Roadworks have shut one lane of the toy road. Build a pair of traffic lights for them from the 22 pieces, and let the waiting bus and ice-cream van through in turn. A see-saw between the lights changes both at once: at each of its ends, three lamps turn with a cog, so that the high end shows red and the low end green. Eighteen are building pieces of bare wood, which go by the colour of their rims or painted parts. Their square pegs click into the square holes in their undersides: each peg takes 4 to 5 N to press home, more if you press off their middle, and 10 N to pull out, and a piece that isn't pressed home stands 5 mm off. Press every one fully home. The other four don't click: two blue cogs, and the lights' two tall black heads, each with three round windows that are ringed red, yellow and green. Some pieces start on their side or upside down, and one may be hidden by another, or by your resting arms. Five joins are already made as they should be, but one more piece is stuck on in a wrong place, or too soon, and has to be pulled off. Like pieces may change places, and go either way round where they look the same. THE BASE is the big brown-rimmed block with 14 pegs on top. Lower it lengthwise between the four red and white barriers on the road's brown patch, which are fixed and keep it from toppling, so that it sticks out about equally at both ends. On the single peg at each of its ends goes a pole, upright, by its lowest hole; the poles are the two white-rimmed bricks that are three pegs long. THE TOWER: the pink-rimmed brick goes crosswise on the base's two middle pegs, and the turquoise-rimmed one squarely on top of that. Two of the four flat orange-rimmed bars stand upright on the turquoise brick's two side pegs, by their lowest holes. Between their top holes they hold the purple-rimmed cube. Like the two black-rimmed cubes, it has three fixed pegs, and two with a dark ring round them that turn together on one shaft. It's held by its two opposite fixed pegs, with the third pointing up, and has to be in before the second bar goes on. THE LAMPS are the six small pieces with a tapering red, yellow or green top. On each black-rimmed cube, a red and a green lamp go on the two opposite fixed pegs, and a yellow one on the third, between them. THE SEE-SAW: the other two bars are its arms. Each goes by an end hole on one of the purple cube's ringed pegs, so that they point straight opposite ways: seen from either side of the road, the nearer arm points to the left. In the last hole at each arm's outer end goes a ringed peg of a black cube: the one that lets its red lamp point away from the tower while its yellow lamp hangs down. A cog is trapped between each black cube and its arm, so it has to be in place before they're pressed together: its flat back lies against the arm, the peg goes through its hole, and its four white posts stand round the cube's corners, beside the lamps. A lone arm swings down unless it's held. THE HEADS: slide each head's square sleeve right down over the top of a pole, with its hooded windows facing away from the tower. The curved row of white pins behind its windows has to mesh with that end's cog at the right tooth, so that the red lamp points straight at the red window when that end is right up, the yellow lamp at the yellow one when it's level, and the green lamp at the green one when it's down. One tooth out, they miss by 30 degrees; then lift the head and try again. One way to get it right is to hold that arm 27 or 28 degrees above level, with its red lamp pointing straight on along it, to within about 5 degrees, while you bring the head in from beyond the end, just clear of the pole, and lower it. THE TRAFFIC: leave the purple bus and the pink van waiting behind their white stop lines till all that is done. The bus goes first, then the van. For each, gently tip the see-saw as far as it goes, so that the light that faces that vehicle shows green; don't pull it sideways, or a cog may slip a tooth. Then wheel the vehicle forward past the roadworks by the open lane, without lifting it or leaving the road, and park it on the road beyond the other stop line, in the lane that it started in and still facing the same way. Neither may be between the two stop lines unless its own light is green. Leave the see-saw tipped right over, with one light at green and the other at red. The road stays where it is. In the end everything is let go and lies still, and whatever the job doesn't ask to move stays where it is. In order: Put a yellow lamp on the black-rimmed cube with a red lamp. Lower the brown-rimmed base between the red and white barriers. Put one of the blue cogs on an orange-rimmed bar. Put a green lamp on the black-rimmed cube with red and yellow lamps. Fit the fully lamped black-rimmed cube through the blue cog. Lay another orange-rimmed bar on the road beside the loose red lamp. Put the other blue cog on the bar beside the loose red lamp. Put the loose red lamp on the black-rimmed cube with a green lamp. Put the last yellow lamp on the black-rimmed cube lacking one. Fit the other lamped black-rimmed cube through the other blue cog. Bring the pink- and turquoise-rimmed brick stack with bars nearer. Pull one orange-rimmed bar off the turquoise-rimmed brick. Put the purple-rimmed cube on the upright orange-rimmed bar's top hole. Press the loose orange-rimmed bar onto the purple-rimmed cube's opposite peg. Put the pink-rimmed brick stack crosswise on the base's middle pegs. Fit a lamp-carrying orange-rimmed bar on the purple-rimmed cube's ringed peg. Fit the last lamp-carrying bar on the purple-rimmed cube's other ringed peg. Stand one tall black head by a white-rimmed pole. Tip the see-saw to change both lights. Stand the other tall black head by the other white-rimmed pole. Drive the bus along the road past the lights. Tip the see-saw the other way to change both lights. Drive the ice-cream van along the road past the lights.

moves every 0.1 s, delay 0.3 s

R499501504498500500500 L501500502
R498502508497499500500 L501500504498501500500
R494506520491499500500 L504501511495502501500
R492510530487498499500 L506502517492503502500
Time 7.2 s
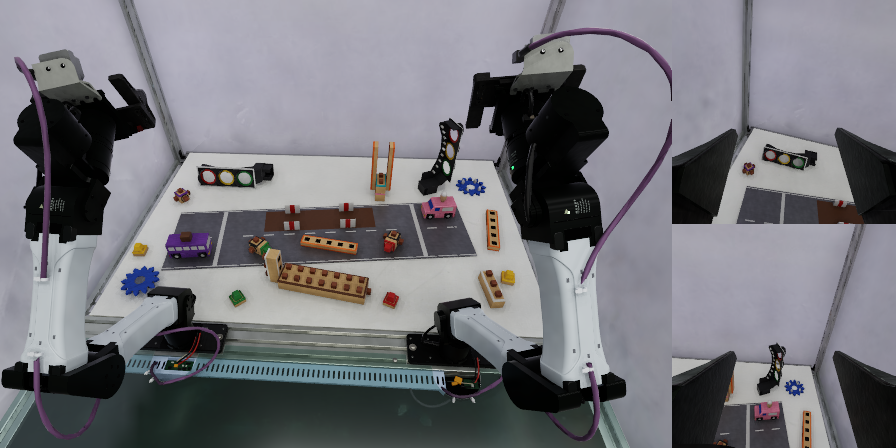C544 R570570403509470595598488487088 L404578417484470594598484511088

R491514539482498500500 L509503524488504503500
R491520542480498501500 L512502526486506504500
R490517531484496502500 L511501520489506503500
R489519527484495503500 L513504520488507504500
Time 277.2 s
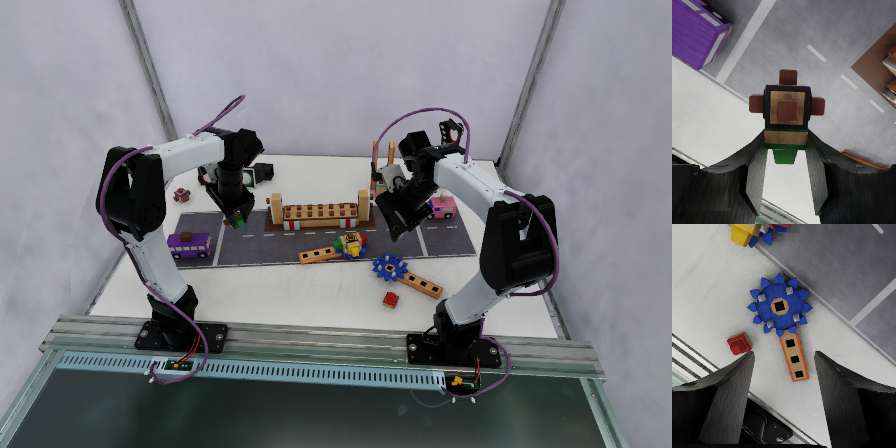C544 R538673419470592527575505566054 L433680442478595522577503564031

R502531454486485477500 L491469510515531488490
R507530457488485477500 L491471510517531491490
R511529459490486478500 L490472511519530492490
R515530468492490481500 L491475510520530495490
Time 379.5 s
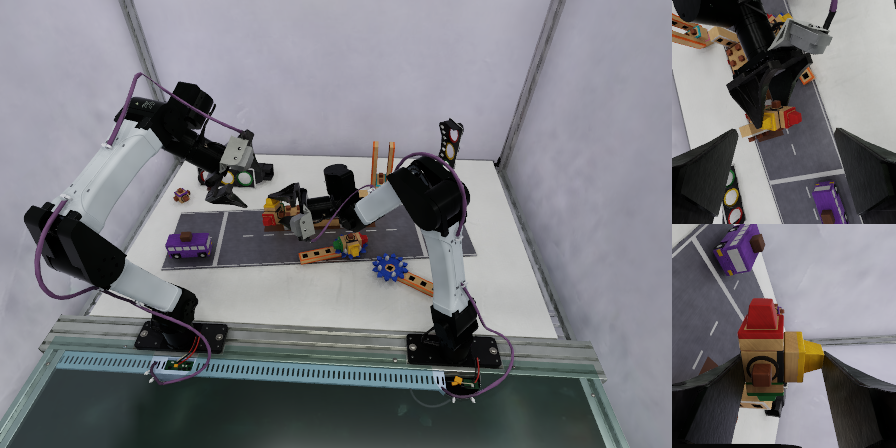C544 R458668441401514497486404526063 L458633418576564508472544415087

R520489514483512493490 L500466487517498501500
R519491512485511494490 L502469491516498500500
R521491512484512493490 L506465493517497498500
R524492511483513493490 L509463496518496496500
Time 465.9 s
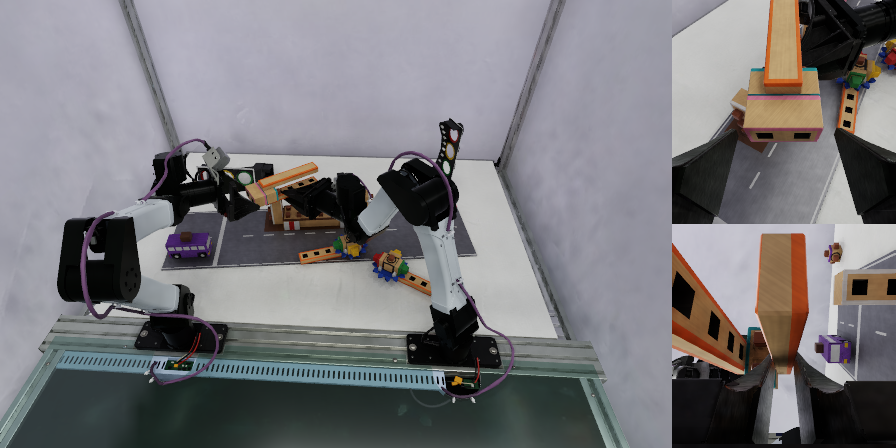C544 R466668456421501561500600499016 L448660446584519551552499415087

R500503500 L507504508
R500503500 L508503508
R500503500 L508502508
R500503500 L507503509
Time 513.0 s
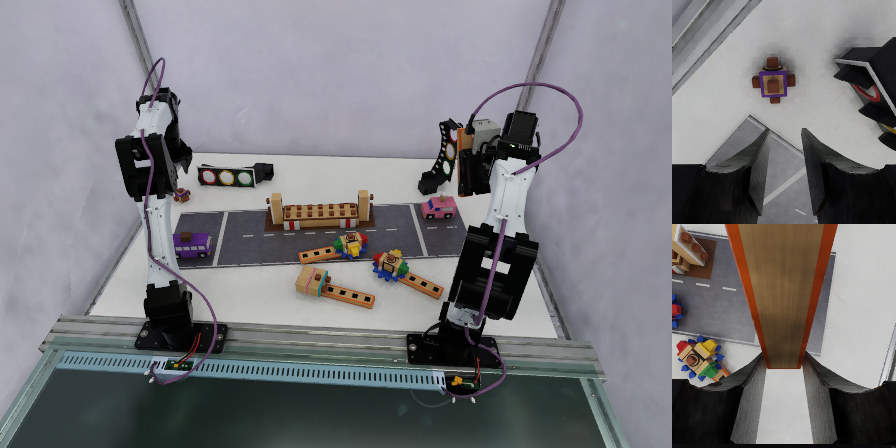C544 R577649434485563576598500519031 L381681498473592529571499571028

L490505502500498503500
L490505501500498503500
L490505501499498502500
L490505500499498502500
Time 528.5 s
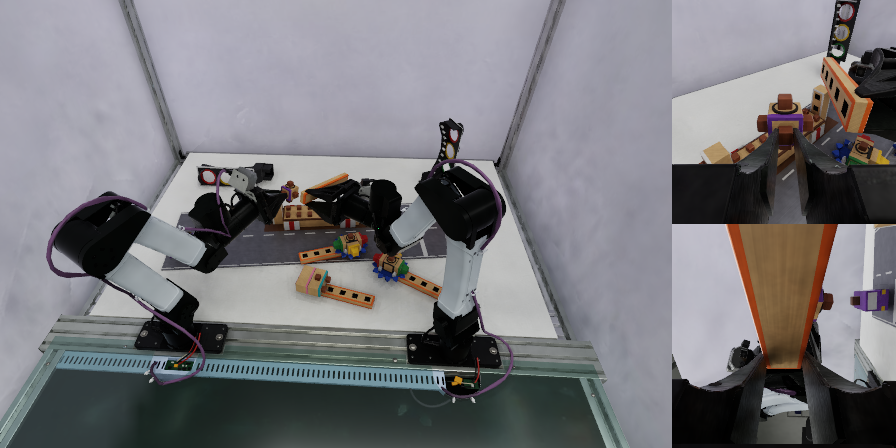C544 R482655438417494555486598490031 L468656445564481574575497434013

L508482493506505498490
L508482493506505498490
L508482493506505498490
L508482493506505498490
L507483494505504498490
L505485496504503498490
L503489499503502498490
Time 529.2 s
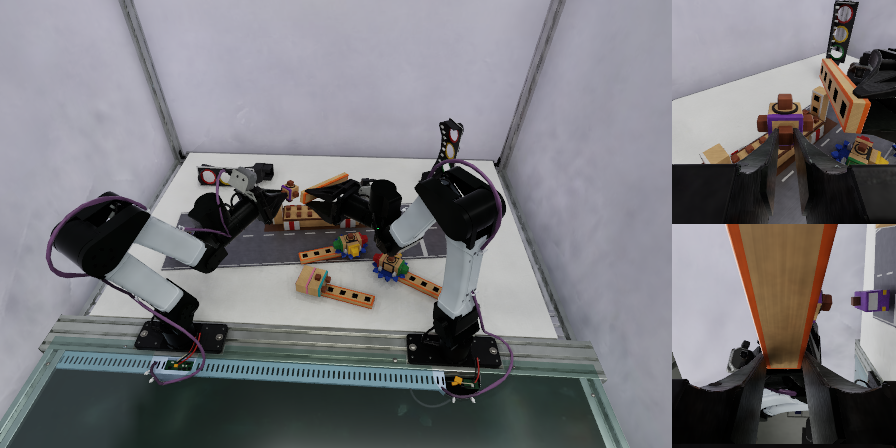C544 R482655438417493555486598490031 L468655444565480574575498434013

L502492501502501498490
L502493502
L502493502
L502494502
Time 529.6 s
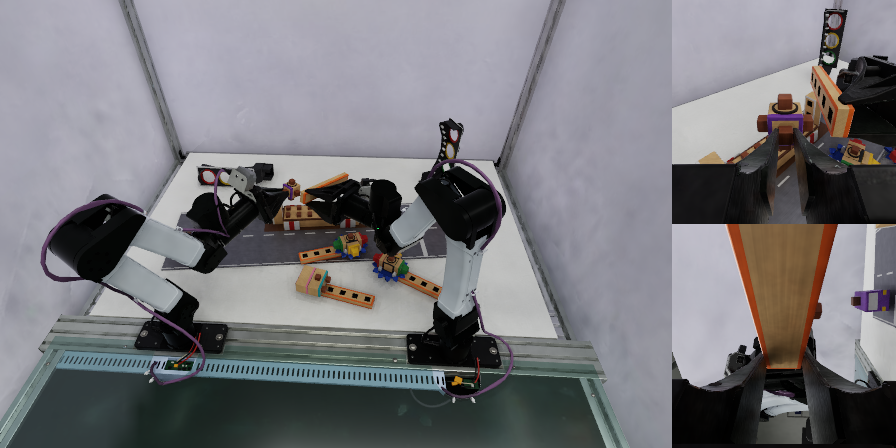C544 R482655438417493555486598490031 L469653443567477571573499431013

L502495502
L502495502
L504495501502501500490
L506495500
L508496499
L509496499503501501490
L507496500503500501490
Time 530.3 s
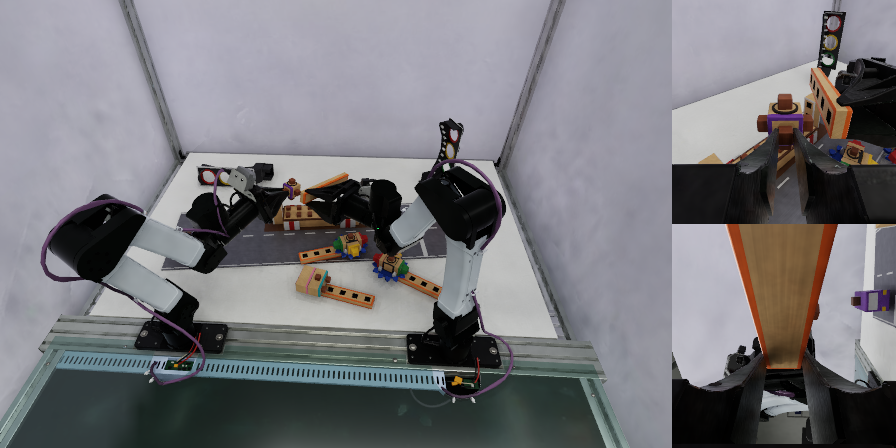C544 R482655438417493555486598490031 L469652442567476571573499431013

L506496502503499501490
L504495503
L503496504
L501496505
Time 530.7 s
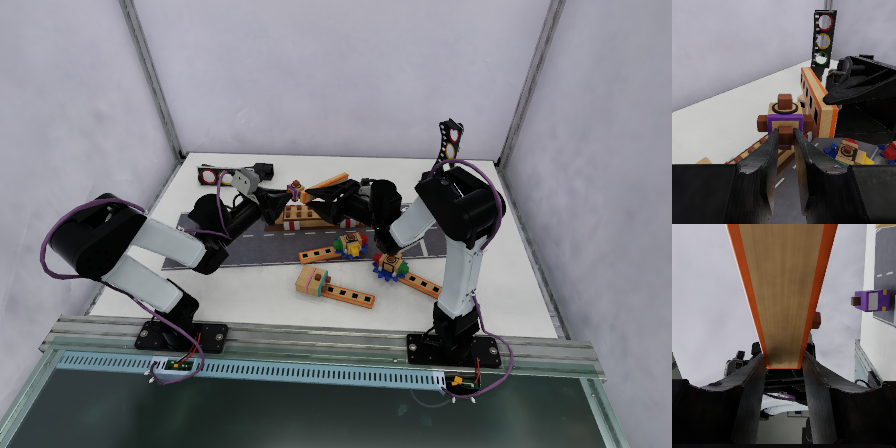C544 R482655438417493555486598490031 L472652440569476568570502429013

L501496505
L501496505
L501496505
L501496505
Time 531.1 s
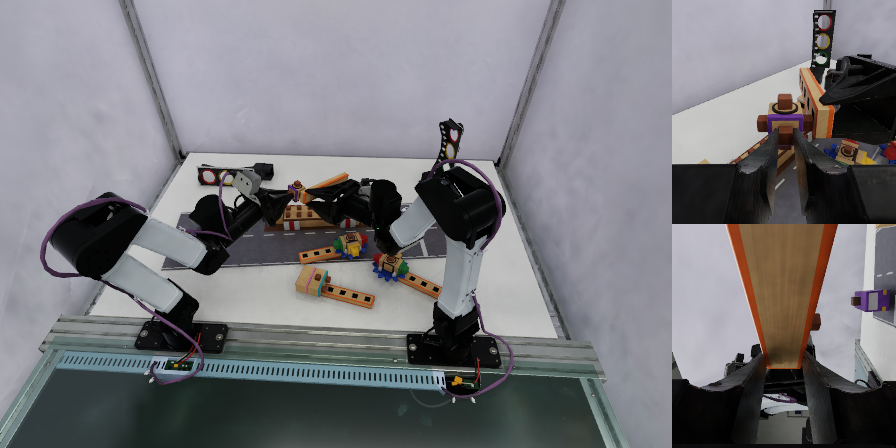C544 R482655438417493555486598490031 L473652440569476568571504429013

L501496505
L501496504
L501496504
L501496505
L501496504
L501496504
L501496504
L501496504
L501496504
L501496504
L501496504
L501495504
L501494503
L501494502
L500497502
L500497502
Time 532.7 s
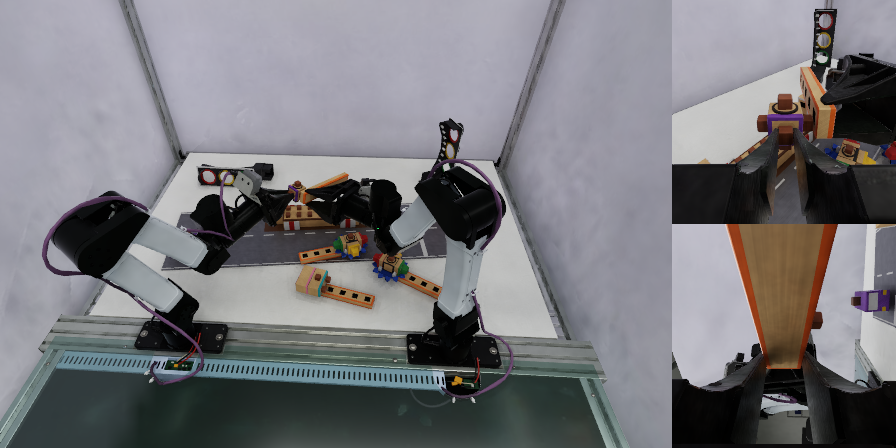C544 R482655438417493555486598490031 L473652441569476568571504430013

L500497502
L500497502
L500496501
L500496501
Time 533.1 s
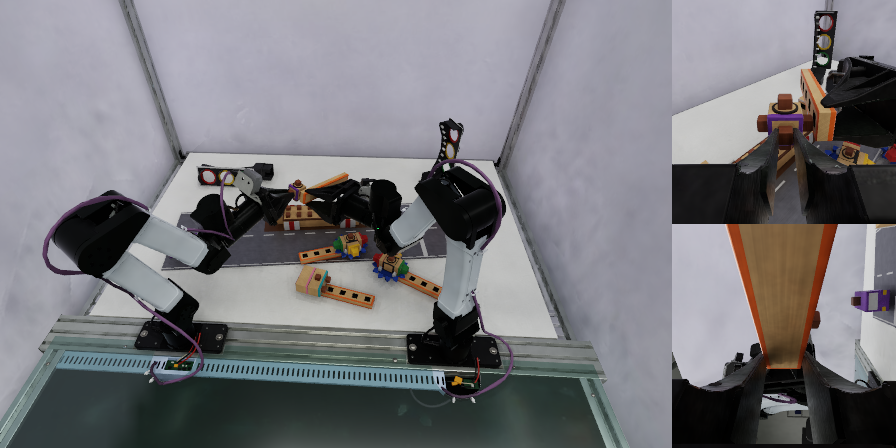C544 R482655438417493555486598490031 L473652441569476568571504430013

L500496500
L500495500
L499496501
L499495501
L499496501
L499496501
L499495501
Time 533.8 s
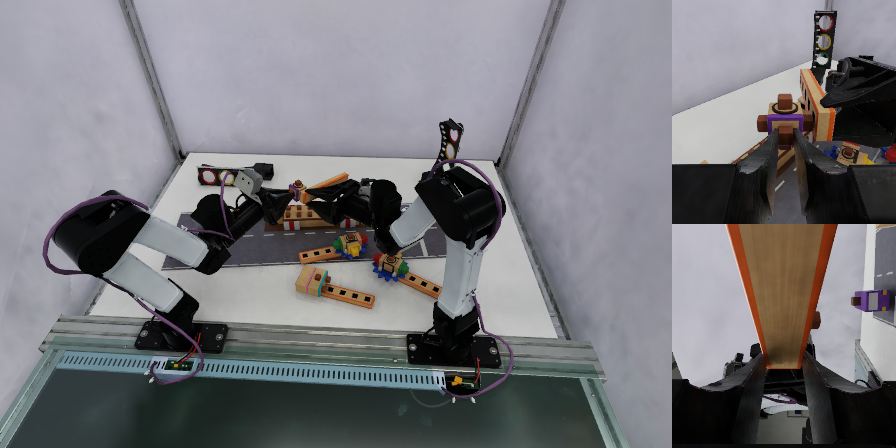C544 R482655438417493555486598490031 L473652441569476568571503430013

L499495501
L499495501
L499496501
L499496501
L499496501
L499496501
L499496501
L499496501
L499496501
L499497501
L499498501
L499499501
L499498501
L499499501
L499498501
L499499501
L499499501
L499499501
L499499501
L499499501
L499499501
L500499500
hold
L502499499
L502500498500501500490
L503500498
L503500497
L503500497
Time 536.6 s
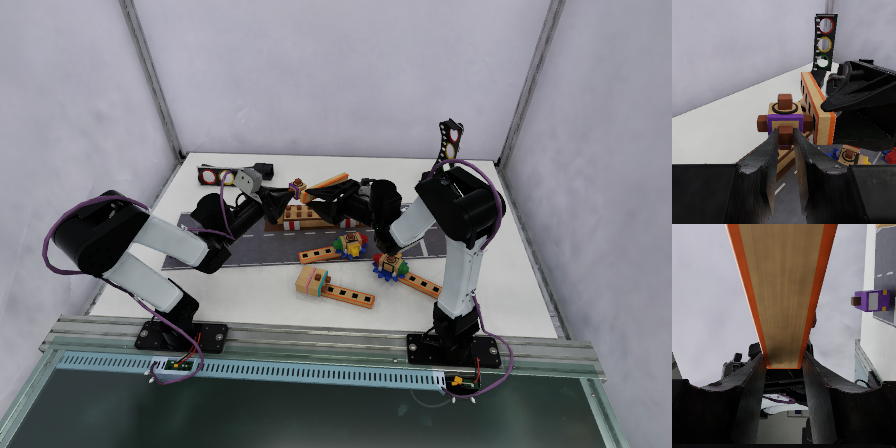C544 R482655438417493555486598490031 L473651441568475568571503430013

L503500497
L502501498
L503501498
L503500497
L502500497
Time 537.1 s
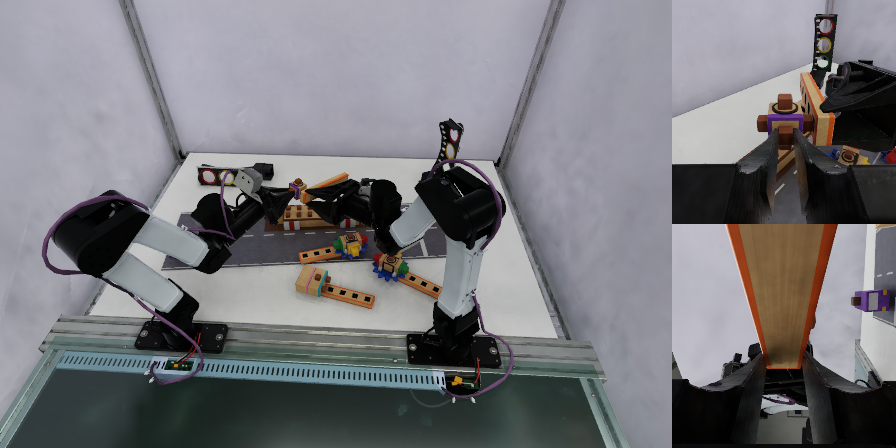C544 R482655438417493555486598490031 L473651441568475569571503430013

L503500498
L502500498
L502501498
L502501498
L502501498
L502501498
L502501498
L502501498
L502501498
L502501498
L502501498
L502501498
L502501498
L502501498
L502501498
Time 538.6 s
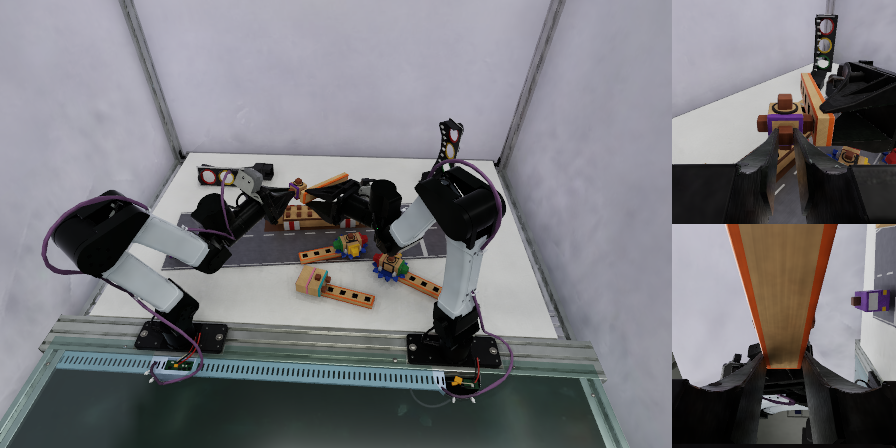C544 R482655438417493555486598490031 L474651441568475569572503430013

L502501498
L502501498
L502501498
L502501498
R500498499 L502504498499502501490
R499495499501499501490 L503507498498503502490
R499494498502499502490 L503510497497503502490
R499492498502499502490 L503512497496503503490
R499490498503499502490 L504514497496503503490
R499490498503499502490 L504515497496503504490
R499488497504499503490 L504517497495503504490
R498487497504499503490 L505518497495504505490
R498487497504499503490 L505518497495504505490
R499487497504499503490 L504518497495504504490
R499490498503499502490 L504514497496503503490
R500493499 L504511497497503502490
R500494499502500501490 L504508497497503502490
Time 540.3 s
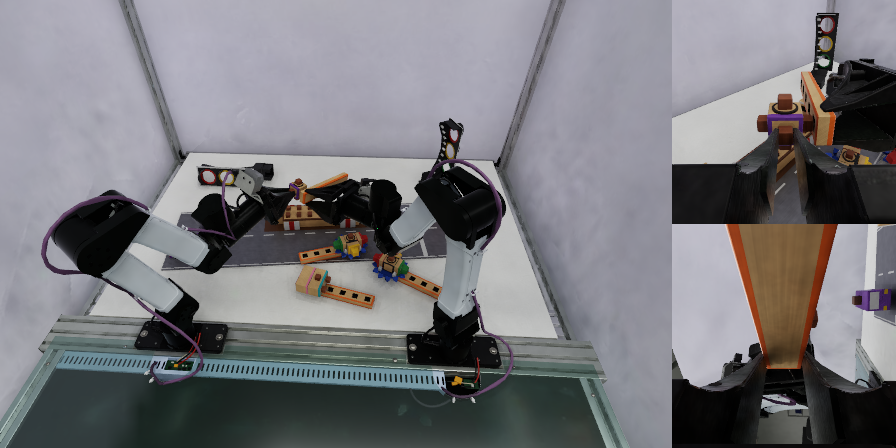C544 R482655438416493555485598490031 L474651441568475569572504431013

R500497500501500500490 L503505497498502501490
R500499500 L503502497499502500490
R501501501500500499490 L503499497
L503500497
L503500497
L503500497
L503500498
L503500498
L503500498
L503500498
L503499497
L503499497
L503498497
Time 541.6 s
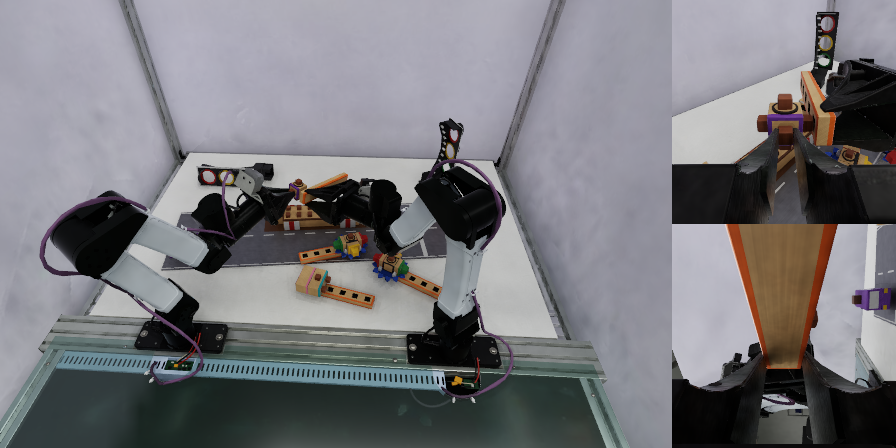C544 R482655438416493554485598490031 L474651441568476569572504431013

L503498498
L503498498
L503498498
L503498497
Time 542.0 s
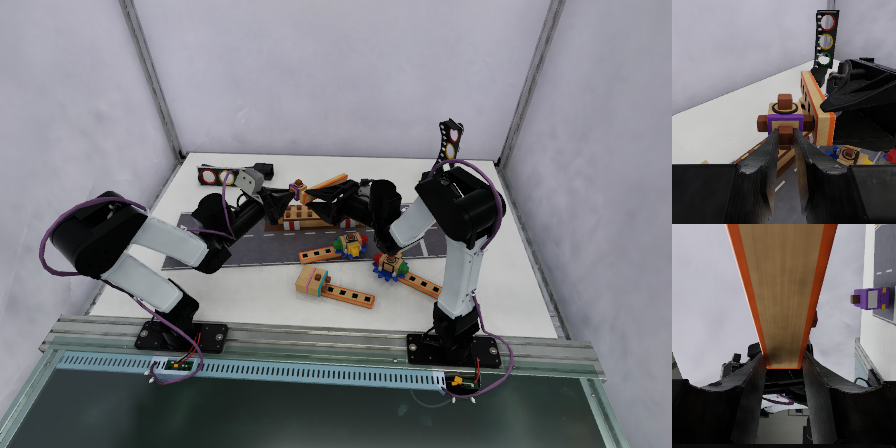C544 R482655438416494554486598489031 L474652441568476569572504431013

L503499497
L503499498
L503499497
L503499497
L503499498
L503499497
L503499497
L503499497
L503499497
L503499497
L503499497
R501503502499501500490 L502495496502502498490
R502506504498503499490 L502491496503502497490
R503508506497503499490 L501489495504502496490
R504510507496504498490 L501486495504502496490
R505512508496505498490 L501484494505503495490
R506514509495505497490 L501484494505503495490
R506515511495506497490 L501483493505503495490
R507517512494507497490 L501481493506503494490
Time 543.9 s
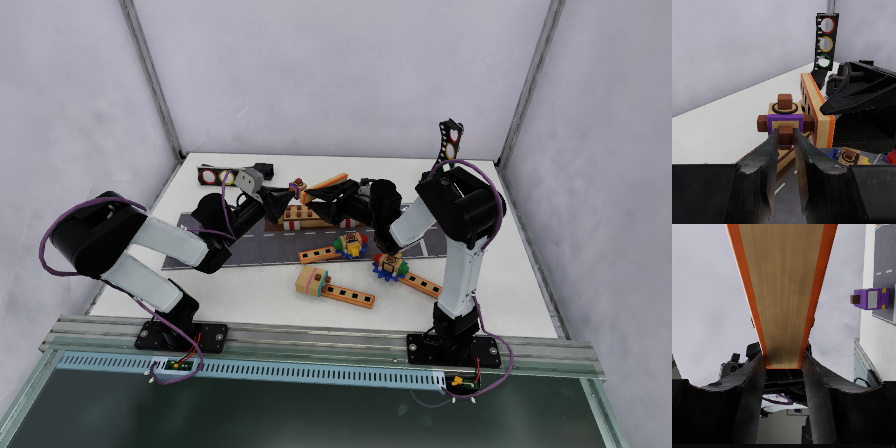C544 R482655438416494554486599490031 L474651441568475569572504431013

R507517511494507497490 L501481493506503495490
R507517511494506497490 L501481493506503495490
R505513509496505498490 L501486494505503496490
R504510507496504498490 L501489494503503497490
R503508505497503499490 L502492495503502497490
R503508505497503499490 L502493495503502498490
R502506504498502499490 L502496495502502498490
R501504502499501500490 L502499496501502499490
R500502500 L502502496500502500490
R500500499500500501490 L502504496
L502503496
L502503496
L502503496
L502503496
L502503496
L502504496
L502504497
R500503500 L502506497
R500503501 L502506497
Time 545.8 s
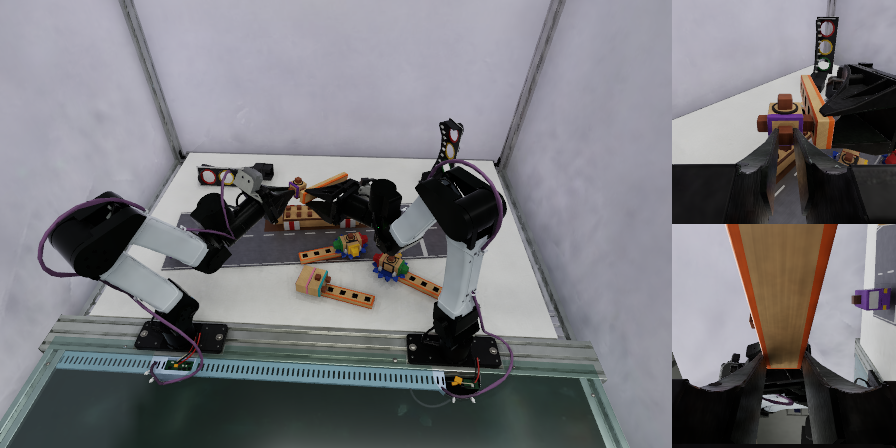C544 R482655438416493554486599490031 L473650440568474569572503431013

R500504501 L502507497
R501504501 L502507497498502502490
R500504501 L502507497498502502490
R500504501 L502507497498502502490
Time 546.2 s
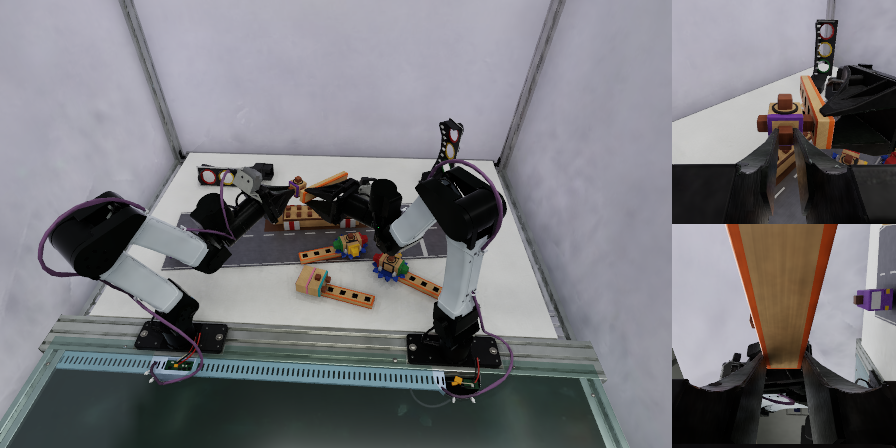C544 R482654438416492554485599491031 L474649440567473569572504431013

R500504501 L502507497498502502490
R501504501 L502507497498502502490
R501504501 L502507497
R500504501 L502507497
R500504501 L502507498
R500504501 L502507498
R501503501 L499506500
R500502500 L497505502
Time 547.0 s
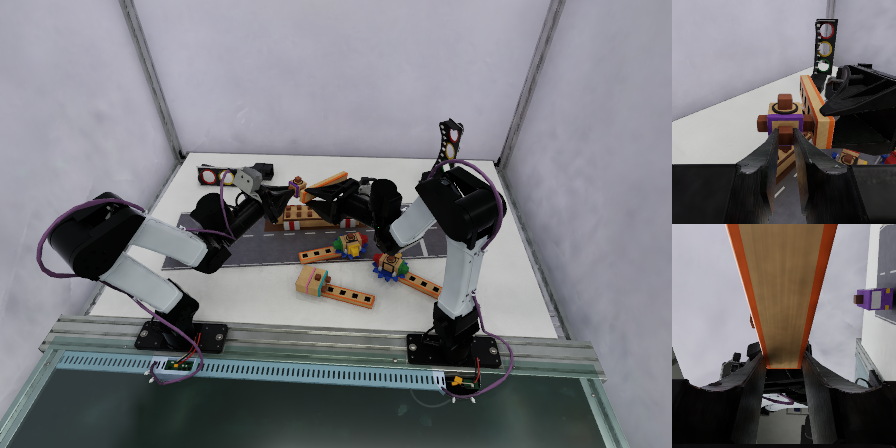C544 R482654438416492554485599491031 L473649440568474569572504431013

L495504504
R500501500500500500490 L494503506
R501500500 L493501507
L492500508
L492499508
L492497508
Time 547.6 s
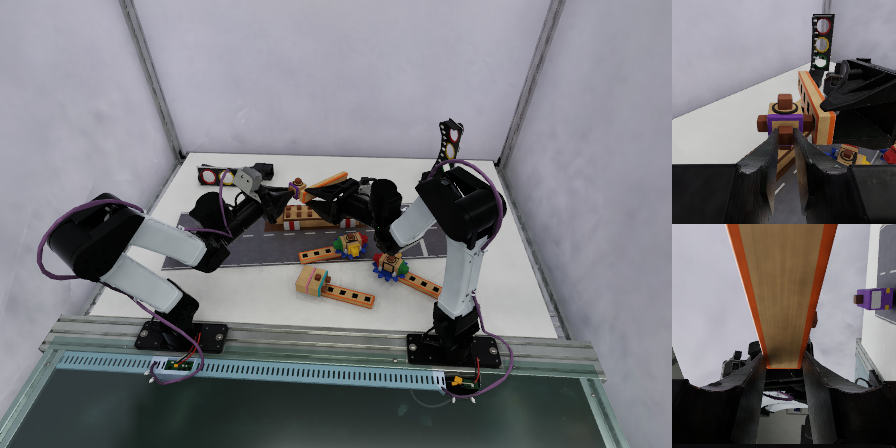C544 R482654438416492554485599491031 L473650440570475567570504429013

L493497508500497498490
L493497507501496498490
L494496507501496498490
L494496507501496498490
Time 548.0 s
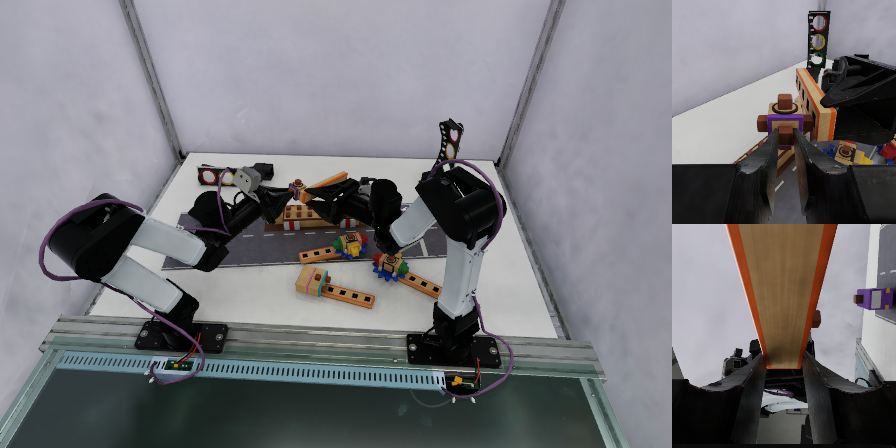C544 R482654438416492554485599491031 L473651440572477566568504427013

L494496507501496498490
L494496507501496498490
L494496507501496498490
L494496507501496498490
L494496507501496498490
L494496506501496498490
L495496505501497499490
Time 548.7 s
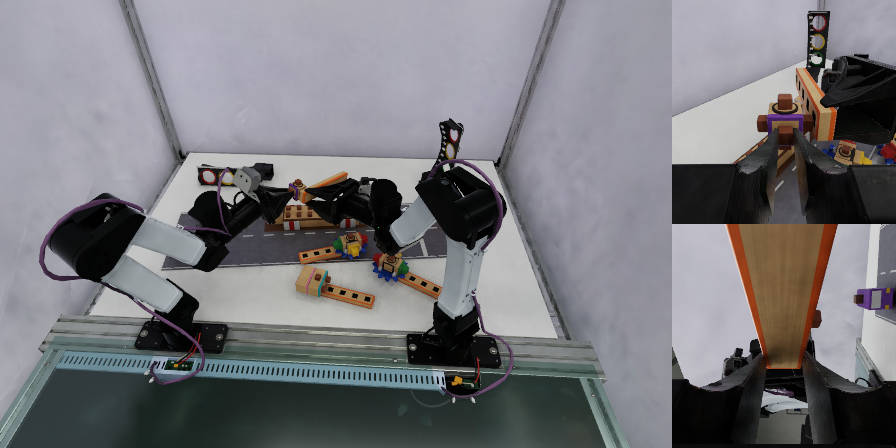C544 R482654438416492554485599491031 L473651440572476566568504427013

L495496505501497499490
L495496505501497499490
L495496505501497499490
L495496505501497499490
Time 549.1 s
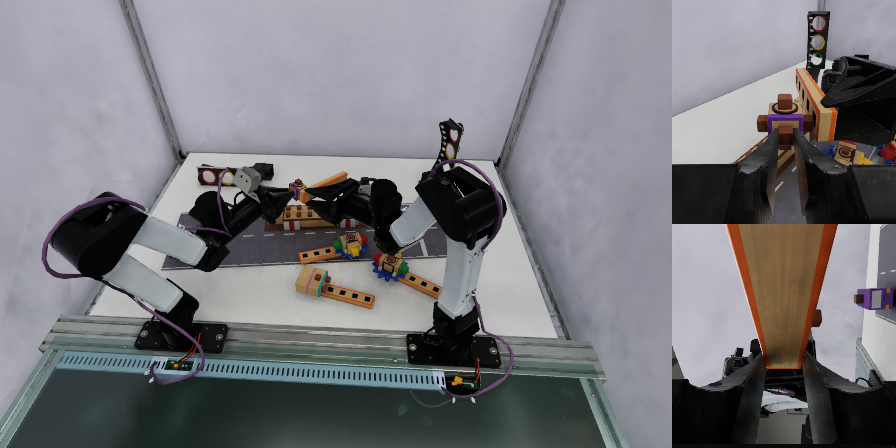C544 R482654438416492554485598491031 L473651441572476566568504427013

L495496505501497499490
L495496505501497499490
L495496505501497499490
L495496504501497499490
L496497503
L497497503
L497497503
L497497503
L497498503
L497498503
L497498503
L497498503
L497498503
L499498501500499500490
L500497499500500500490
